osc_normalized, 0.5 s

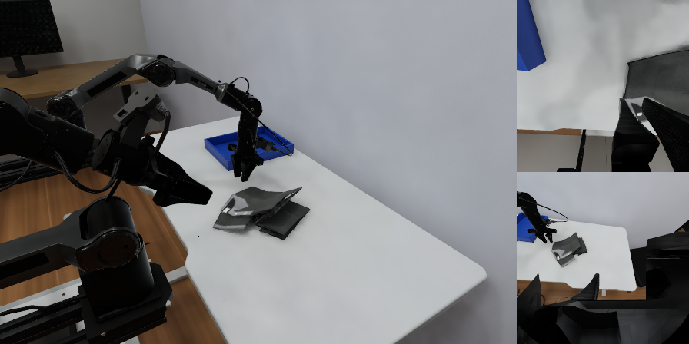R 112 -312 339, 79 -4 -61, 4 -99 12, 100. L 408 71 63, -24 -5 -97, 17 -99 1, 29. Camera -19 -734 602, 45 74 -50, 85 -52 0

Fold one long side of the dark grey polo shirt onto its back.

[0.000, 0.000, 0.000, 0.000, 0.000, 0.000, -1.00, 0.022, -0.009, -0.161, 0.005, 0.007, 0.018, 0.44]
